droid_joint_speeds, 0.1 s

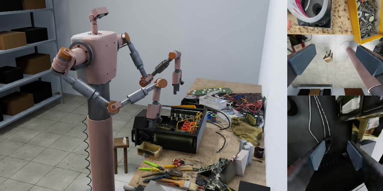R joints 146 -98 -131 -64 15 125 42, 446 -164 74, -2 -33 -94, -11 -94 33, 43. L joints -115 -86 103 -109 -14 132 -19, 456 405 139, 0 -2 -100, -1 -100 2, 78. Camera 941 -1678 879, -32 88 -34, 94 34 0

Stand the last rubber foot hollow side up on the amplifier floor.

[-0.20, 0.16, 0.51, -0.08, 0.51, -0.36, -0.26, 0.44, 0.00, 0.00, 0.00, 0.00, 0.00, 0.00, 0.00, 0.00]
